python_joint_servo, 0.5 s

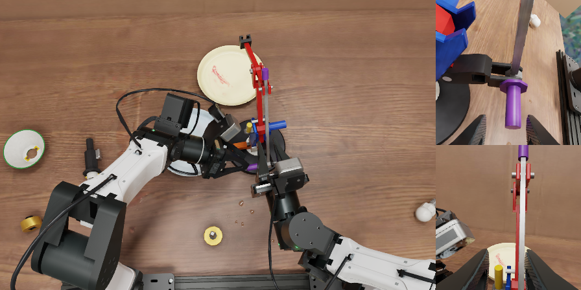R joints 59 73 13 64 47 -4, 264 -51 237, 98 20 6, 20 -98 2, 28. L joints -21 98 53 -19 61 24, 265 -6 134, -11 -89 -43, -82 -17 55, 31. Camera 36 40 917, 32 1 -95, -2 -100 -1
right.servo_j([1.026, 1.272, 0.229, 1.115, 0.824, -0.064])
right.gripper.move(0.028)
left.servo_j([-0.365, 1.711, 0.916, -0.339, 1.061, 0.419])
left.gripper.move(0.031)

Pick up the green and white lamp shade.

right.servo_j([1.037, 1.281, 0.204, 1.130, 0.867, -0.075])
left.servo_j([-0.352, 1.685, 0.956, -0.357, 1.098, 0.444])
left.gripper.move(0.032)
